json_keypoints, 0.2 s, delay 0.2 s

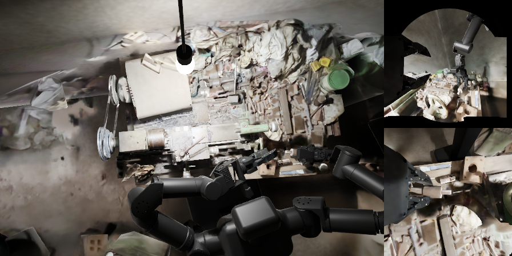R 210 -409 47, 4 18 -98, 95 -32 -2, 41. L 279 -174 347, 20 -93 -32, 14 35 -93, 57. Camera 370 152 1490, 8 -2 -100, -24 -97 0
{"right": {"points": [204.5, -430.9, 165.1, 181.1, -399.0, 47.8, 238.6, -418.7, 46.7]}, "left": {"points": [254.7, -63.0, 384.4, 284.7, -160.9, 310.9, 273.7, -187.6, 382.2]}}

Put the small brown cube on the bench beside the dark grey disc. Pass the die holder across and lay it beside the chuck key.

{"right": {"points": [196.7, -428.8, 128.5, 192.4, -404.4, 10.7, 211.5, -410.4, 10.4]}, "left": {"points": [253.2, -62.3, 380.6, 281.8, -159.0, 305.0, 271.7, -186.9, 376.3]}}
